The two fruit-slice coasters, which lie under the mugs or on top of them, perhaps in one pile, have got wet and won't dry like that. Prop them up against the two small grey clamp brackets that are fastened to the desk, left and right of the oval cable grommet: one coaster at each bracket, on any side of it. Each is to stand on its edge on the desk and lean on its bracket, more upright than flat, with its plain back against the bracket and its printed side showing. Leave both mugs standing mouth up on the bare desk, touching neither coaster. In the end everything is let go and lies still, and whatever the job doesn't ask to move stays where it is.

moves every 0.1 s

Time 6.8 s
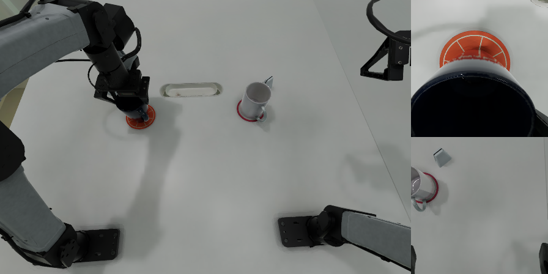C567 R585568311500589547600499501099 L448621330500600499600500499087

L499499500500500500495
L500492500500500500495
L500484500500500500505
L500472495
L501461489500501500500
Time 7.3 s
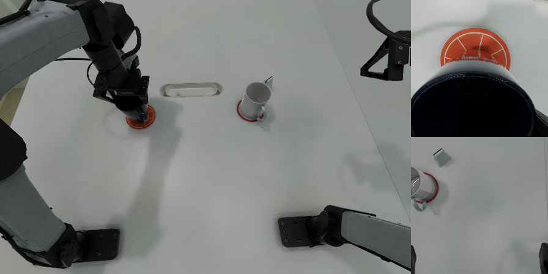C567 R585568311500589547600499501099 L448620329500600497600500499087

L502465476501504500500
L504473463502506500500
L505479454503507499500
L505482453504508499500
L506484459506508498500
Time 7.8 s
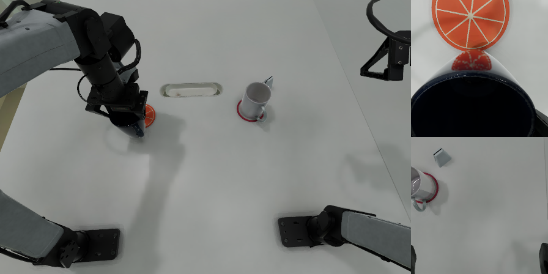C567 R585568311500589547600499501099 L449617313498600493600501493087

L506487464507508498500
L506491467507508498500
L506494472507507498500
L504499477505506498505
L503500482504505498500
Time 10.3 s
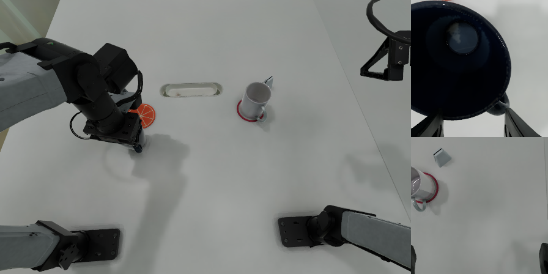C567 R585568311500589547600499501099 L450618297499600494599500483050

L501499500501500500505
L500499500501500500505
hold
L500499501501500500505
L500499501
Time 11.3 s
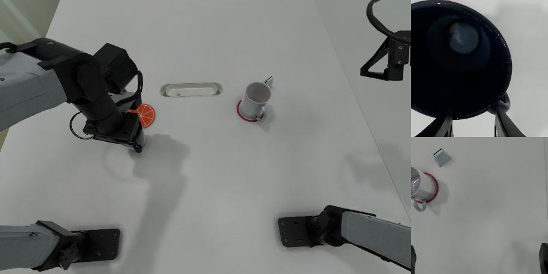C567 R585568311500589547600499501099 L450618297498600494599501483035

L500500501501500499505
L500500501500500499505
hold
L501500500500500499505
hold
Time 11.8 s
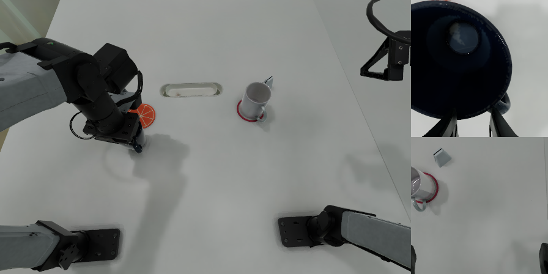C567 R585568311500589547600499501099 L450618297498600494599501483028

L501500500500500500505
L501500500501500500505
hold
L499500501501500500505
hold
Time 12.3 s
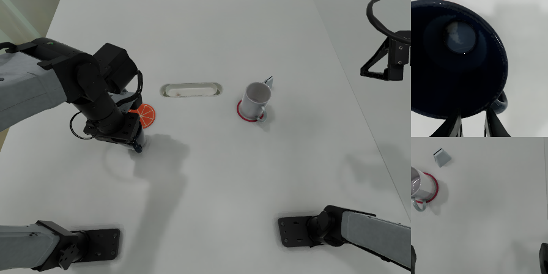C567 R585568311500589547600499501099 L451618296500600494599499483020

L499500501501500500505
L498500501501500501505
hold
L498500501501500501505
L497500501
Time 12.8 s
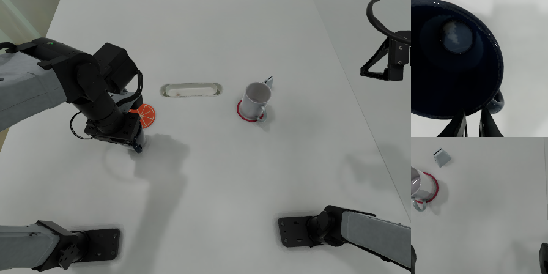C567 R585568311500589547600499501099 L452618296501600494599498483013

L497500501501500502505
L496500502501500502505
L496500501
L496500502501500502505
L496500502501500503500
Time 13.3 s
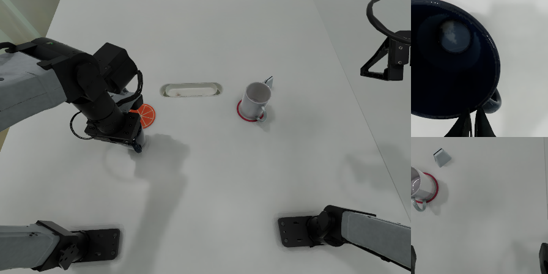C567 R585568311500589547600499501099 L452618296502600493599497483006

L495500502502500503505
L495500502502500503505
L495500502
L496500501501500502505
L496500501
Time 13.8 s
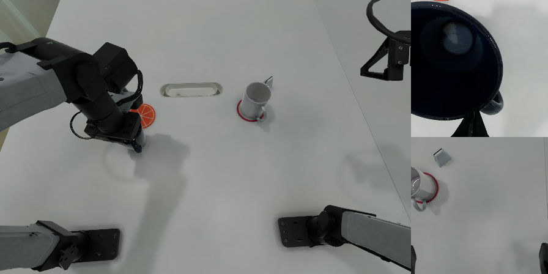C567 R585568311500589547600499501099 L451618297501600494599498483000

L497500500
L497500500
L498500500
L498494500
L498488499
L496482504501500501524
L495477509503500500524
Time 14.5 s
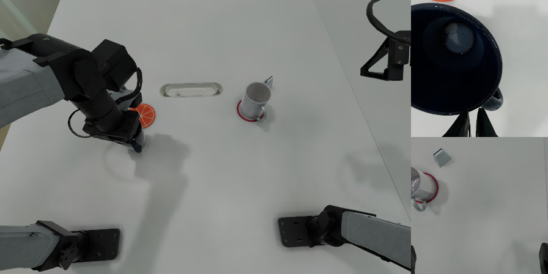C567 R585568311500589547600499501099 L452615297501600495599498483016

L492480515504501500540
L489487518504501500538
L488492517504502500540
L490495515503503501530
L493496513503503501528
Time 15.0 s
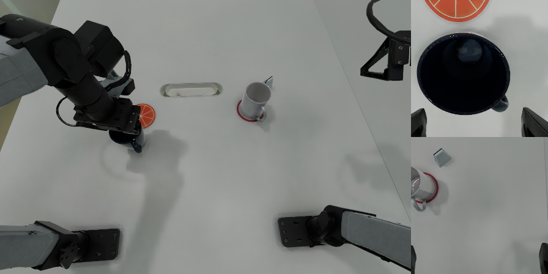C567 R585568311500589547600499501099 L449611303502600500599498484083

L495496513503503500516
L496497511503502500510
L497498510502502500500
L498498508
L498498507
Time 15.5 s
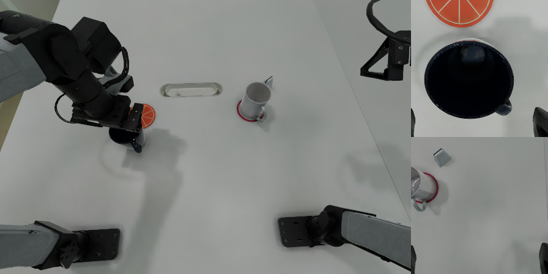C567 R585568311500589547600499501099 L448611304502600501599498483097

L498498507
L498498506
L498498506
L499498506
L499498506
L499498506
L498498506
L498498506
L498498505
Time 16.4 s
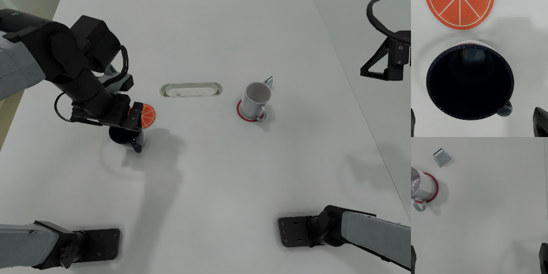C567 R585568311500589547600499501099 L448611305503600501598498483097

L499499504
L499499504
L499499503
L499499503
L499499503
L499499503
L499499503
L499499503
L499499503
L499500501
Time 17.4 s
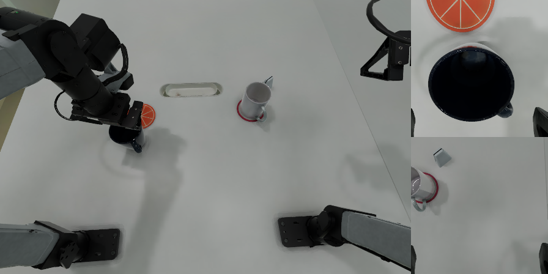C567 R585568311500589547600499501099 L448610306502600502598498482097

L499500500
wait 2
L499509501498500501500
L499517502497500501500
L499516501496500501500
L499519499
L499519497
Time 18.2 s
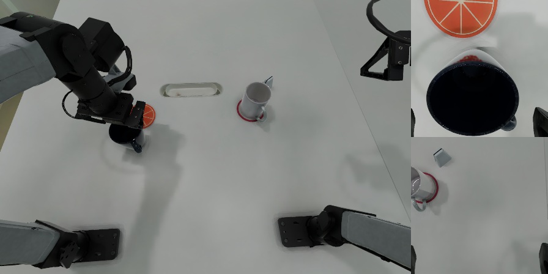C567 R585568311500589547600499501099 L448614308502600501598498482097

L499520495
L499515496
L499513497
L499513497
L499515496
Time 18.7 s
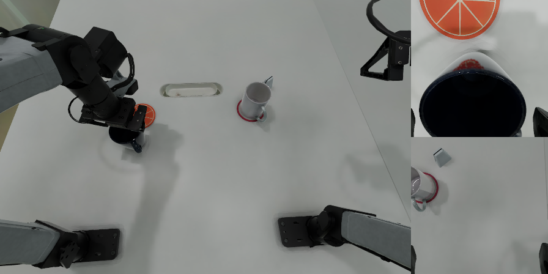C567 R585568311500589547600499501099 L448618308502600501598498482097

L499516496
L499515496
L499513496
L499510496
L499508495
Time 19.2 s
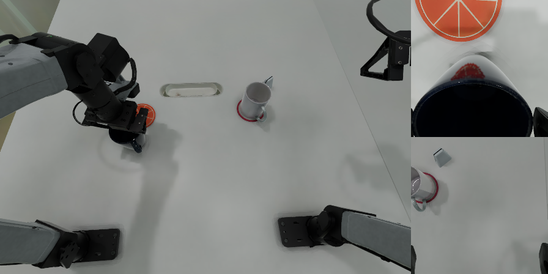C567 R585568311500589547600499501099 L448621308502600501598498481097

L499507495
L499506494
L499506494
L499506494
L499506494
L499506494
L499506494
L499506494
L499505494
L499504496
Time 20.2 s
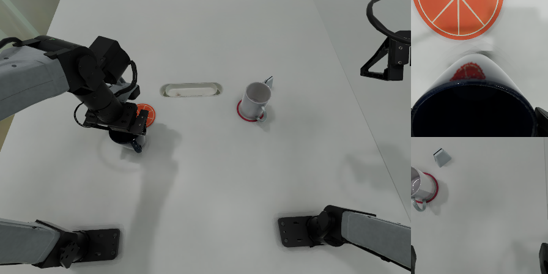C567 R585568311500589547600499501099 L447622307501600500598499481097

L500502498
hold
hold
L500500499500500500492
L500500499500500500492
L500500499500500500484
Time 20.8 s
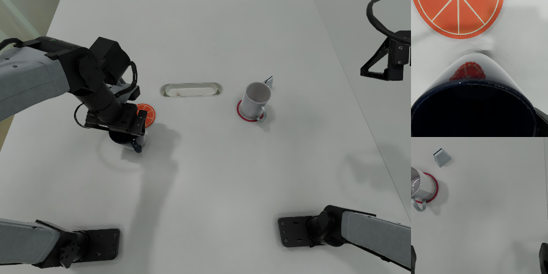C567 R585568311500589547600499501099 L447623307501600499598499481089

L501500499500500500484
L500500499500500500484
L500500499500500500492
L500500499500500500492
L500495499500500500492
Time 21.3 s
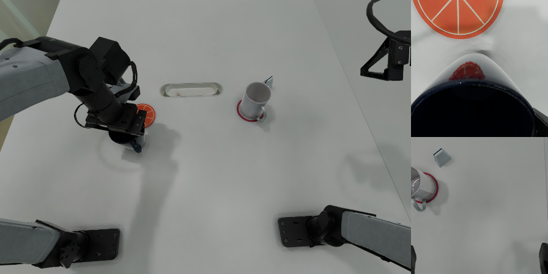C567 R585568311500589547600499501099 L447623307501600499598499481087

L500489499
L503482494500502500490
L505475489500503500490
L511475481501506500490
L515477478503509499490
L515479479504508499490
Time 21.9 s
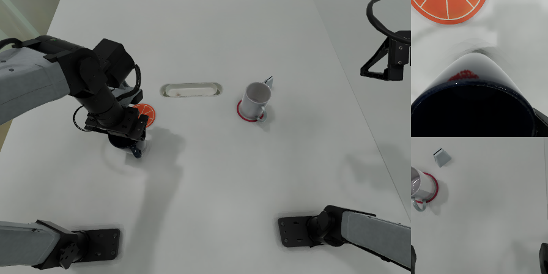C567 R585568311500589547600499501099 L450620302500600497597499476087

L510489481503506499490
L506496484501505499490
L505500487501504499490
L506496493503503498490
L507495498505502498490
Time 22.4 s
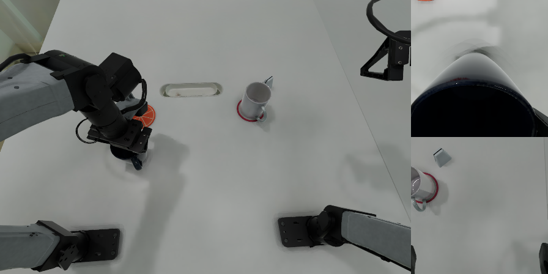C567 R585568311500589547600499501099 L451622296498600494596500471087

L506494502506502497490
L505497502505501497490
L505499502504501497490
L505500502504501498490
L505501501503501498490
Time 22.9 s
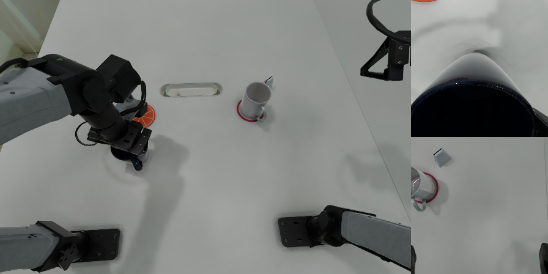C567 R585568311500589547600499501099 L451622295499600496596500471087

L505502502502501498490
L505502502
L505502502
L505501502
L505501502
L505502502
L505502502
L505502502
L505501502
L505501502502501499514
L505501502502501499512
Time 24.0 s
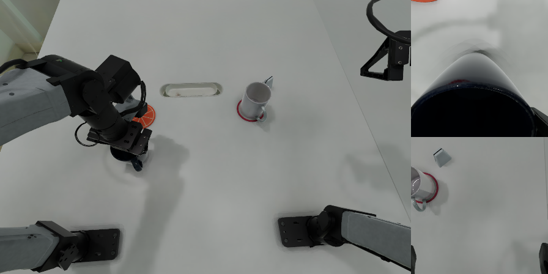C567 R585568311500589547600499501099 L451623295500600497596500471093

L505501502502501499510
L504500500
L504500499
L504499499
L504491499
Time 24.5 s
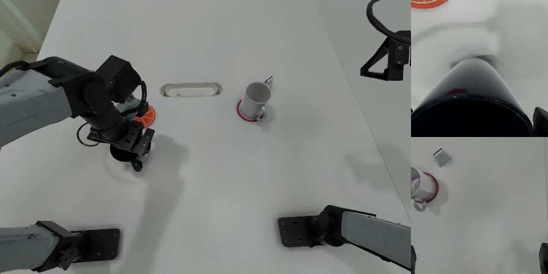C567 R585568311500589547600499501099 L452623296500600499596499470097

L503483499
L503469500
L504456502
L502452513
L499455521
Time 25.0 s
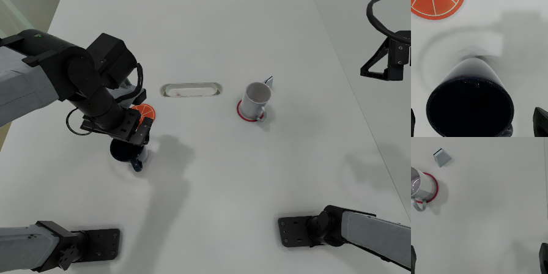C567 R585568311500589547600499501099 L453611300502600501595499470097

L496474538498500500500
L493493550497499501500
L492517551497500501500
L495531548
L498540544
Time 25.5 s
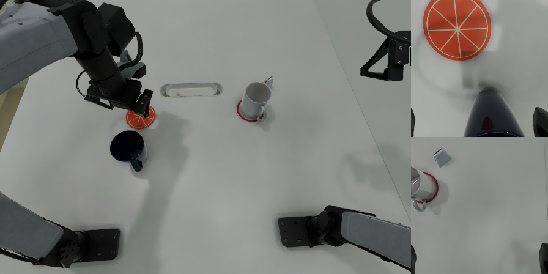C567 R585568311500589547600499501099 L451614317500600497596499473097

L500543548502501499500
L502537546504501498500
L502530544506500498500
L502519535506501498500
L503512530506501498500
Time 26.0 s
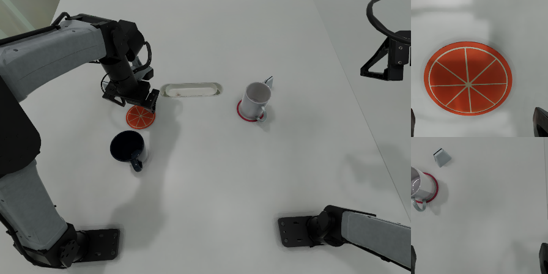C567 R585568311500589547600499501099 L450632331500600496596499473097

L503506523505501498500
L502503517504500499500
L502499512
L502497509
L501496508
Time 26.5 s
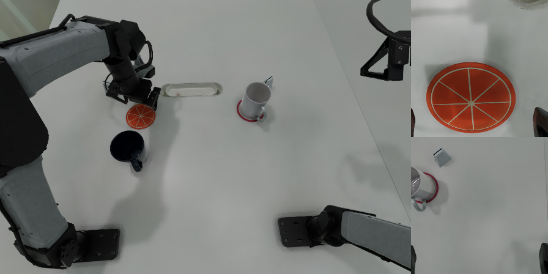C567 R585568311500589547600499501099 L450634335500600498596499472097

L501497507
L501497507
L501497507
L501497507
L501497507
L501497507
L501497506
L501497506
L501497505
L500498504
L500498504
L500498504
L500498504
L500498504
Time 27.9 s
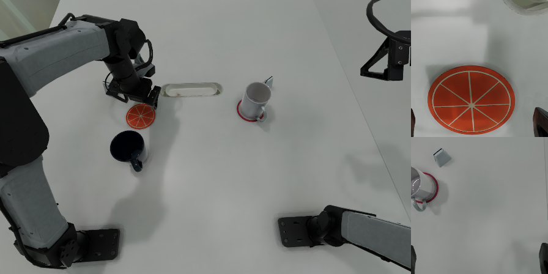C567 R585568311500589547600499501099 L450633336501600499596499472097

L500498504
L500499503
L500499502
hold
L500499502
L500499502
L500499502
L500499502
L499502502
L499505502
L498507502
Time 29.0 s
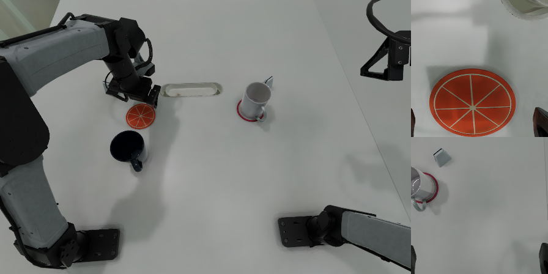C567 R585568311500589547600499501099 L450634337501600500596499472097

L498509501
L498511500
L498511498
L498513496
L499514495
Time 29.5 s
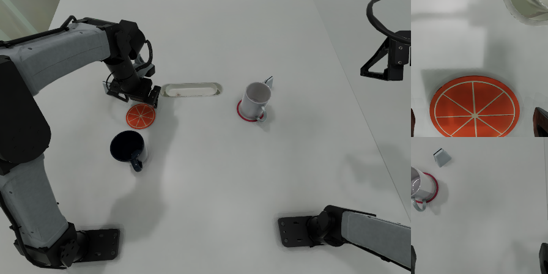C567 R585568311500589547600499501099 L450636338501600501596499473097

L499514496
L499514496
L499514496
L499513495
L499513495
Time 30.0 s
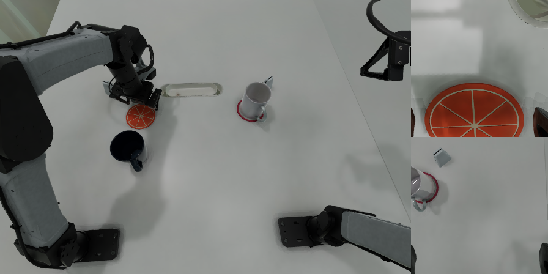C567 R585568311500589547600499501099 L450639338501600501596499473097

L499514496
L499514496
L499515496
L499515495
L499515495
